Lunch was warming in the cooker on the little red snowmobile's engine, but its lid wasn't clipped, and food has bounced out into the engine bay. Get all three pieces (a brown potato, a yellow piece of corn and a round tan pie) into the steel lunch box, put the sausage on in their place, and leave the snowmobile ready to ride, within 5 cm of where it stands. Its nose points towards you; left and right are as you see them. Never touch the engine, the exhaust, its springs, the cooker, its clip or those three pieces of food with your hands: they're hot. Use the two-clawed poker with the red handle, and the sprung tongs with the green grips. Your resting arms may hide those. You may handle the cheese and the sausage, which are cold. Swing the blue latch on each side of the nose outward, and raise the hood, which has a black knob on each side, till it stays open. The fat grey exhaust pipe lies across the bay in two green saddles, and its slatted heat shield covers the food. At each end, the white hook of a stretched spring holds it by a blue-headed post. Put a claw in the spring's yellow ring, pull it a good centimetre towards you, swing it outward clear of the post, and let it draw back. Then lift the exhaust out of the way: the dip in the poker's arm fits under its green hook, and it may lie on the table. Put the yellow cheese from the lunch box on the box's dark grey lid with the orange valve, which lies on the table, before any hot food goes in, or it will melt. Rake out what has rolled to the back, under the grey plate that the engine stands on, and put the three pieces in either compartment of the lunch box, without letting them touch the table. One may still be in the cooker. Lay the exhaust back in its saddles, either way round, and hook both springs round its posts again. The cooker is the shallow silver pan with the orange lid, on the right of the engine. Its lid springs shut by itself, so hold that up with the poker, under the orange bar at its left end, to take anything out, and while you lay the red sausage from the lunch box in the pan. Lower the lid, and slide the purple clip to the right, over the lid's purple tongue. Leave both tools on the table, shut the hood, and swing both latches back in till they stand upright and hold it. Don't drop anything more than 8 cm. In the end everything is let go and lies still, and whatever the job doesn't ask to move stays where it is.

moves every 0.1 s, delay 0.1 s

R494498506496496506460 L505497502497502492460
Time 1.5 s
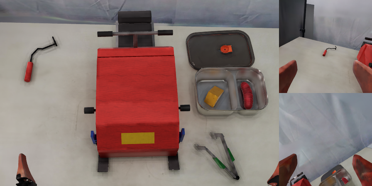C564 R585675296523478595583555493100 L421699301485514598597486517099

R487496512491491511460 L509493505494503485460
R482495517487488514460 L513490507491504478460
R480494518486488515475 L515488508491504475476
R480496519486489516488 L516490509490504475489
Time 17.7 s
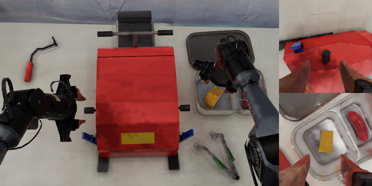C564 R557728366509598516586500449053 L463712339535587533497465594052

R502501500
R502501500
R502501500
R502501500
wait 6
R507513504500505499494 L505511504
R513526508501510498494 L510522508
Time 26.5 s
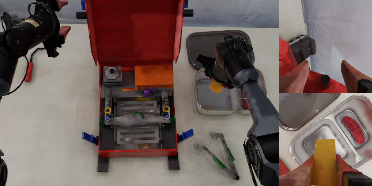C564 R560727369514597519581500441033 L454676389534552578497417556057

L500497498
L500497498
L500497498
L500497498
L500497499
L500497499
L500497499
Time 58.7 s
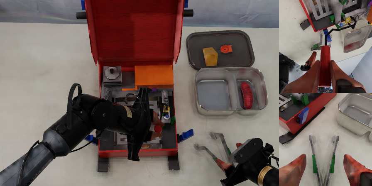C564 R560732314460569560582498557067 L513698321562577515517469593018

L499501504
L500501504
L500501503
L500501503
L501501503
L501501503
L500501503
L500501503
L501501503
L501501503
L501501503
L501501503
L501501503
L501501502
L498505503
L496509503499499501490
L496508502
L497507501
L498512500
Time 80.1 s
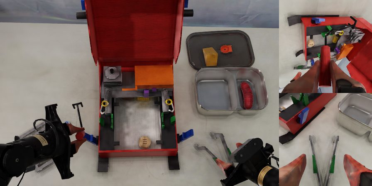C564 R560732314459569560582498557067 L468698318547574547479457588018

L543503509501512499490
L544504509501513499490
L530503507501509499490
L531504507501509499490
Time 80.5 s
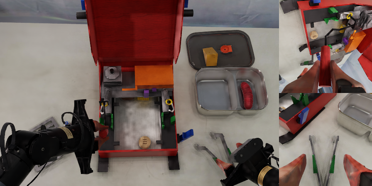C564 R560732314459569560582498557067 L482700319553575540492458590018

L535506507501510499490
L541508508501512499490
L541513508501512499490
L539519509501512499490
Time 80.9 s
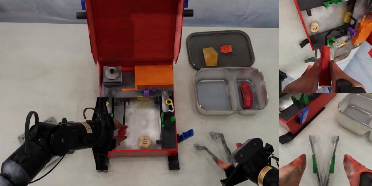C564 R560732314459569560582498557067 L493702321558574533503458591018

L530517508501509499490
L515524507500504499490
L504532506500501500490
L499529505
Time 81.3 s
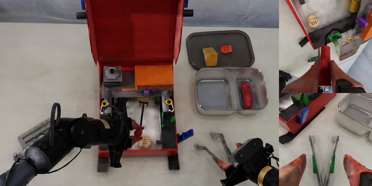C564 R560732314460569560582498557067 L501709322561574528511458590018

L498526503
L498521503
L498515503
L498510502
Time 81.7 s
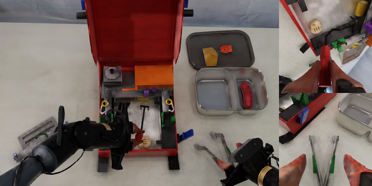C564 R560732314459569560582498557067 L502717323561574527512458590018

L498502515
L499498527499500499490
L498498536500500500490
L496500535500502501490
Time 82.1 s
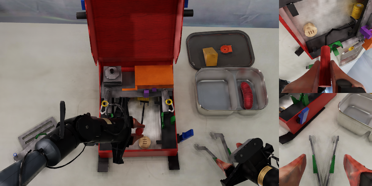C564 R560732314459569560582498557067 L502717329561574529510457590018

L495501533
L495502533
L495501533
L495501532499500500490
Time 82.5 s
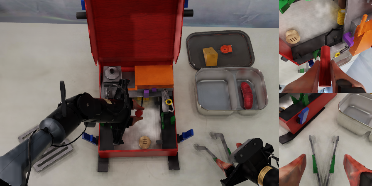C564 R560732314459569560582498557067 L502717341561574529510457589018

L496501521
L497501510
L498502505493501501490
L497504507488500502490
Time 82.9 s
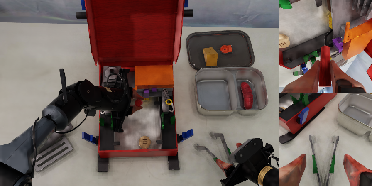C564 R560732314459569560582498557067 L502717347561574528511457590018

L496504510485499502490
L495505511484499502490
L495504507489499501490
L495503503494500501490
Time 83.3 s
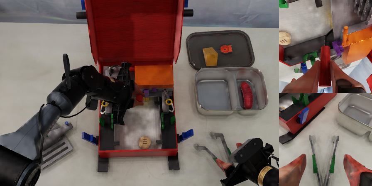C564 R560732314459569560582498557067 L502718350560578517511471595018

L499501490
L503498478500501499490
L503499471
L504496470
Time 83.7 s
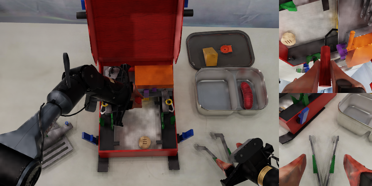C564 R560732314459569560582498557067 L501719347559580514512475596018

L504495473
L503496473
L501497473
L500497473
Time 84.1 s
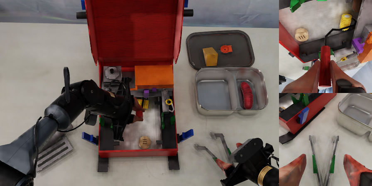C564 R560732314459569560582498557067 L502719337559579514512474596018

L497497474
L496497474
L494497474
L494497474
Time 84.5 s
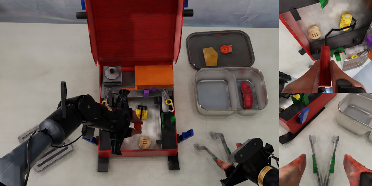C564 R560732314459569560582498557067 L500719329559579514512474596018

L496497483
L499497491
L498486495508500499490
L497476494515501499490
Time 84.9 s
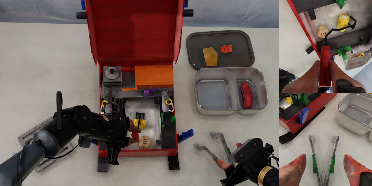C564 R560732314459569560582498557067 L499719323559579515512473596018

L498467494514500498490
L499465495511500498490
L499470496507500499490
L499475496505499499490
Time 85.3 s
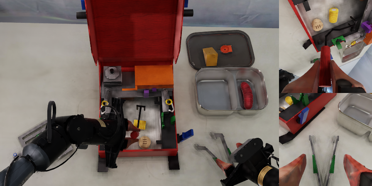C564 R560732314459569560582498557067 L499710322561575525512460591018

L500483497503500500490
L500490497
L499496499
L499499500500500499490
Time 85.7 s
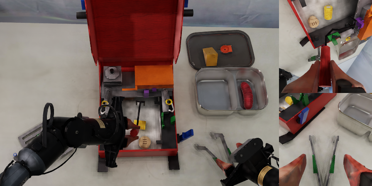C564 R560732314459569560582498557067 L499705322561574528511458590018

hold
hold
hold
hold
